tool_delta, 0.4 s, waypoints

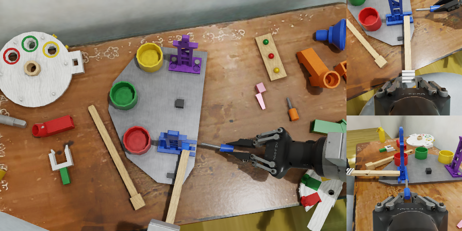R 95 823 124, -82 54 16, 20 2 98, 14. L -30 819 -40, 6 96 26, 97 0 -24, 30. Camera 864, -2 97 23, 100 2 0

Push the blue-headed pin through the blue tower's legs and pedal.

R509498517505501496486 L493496498501500492470
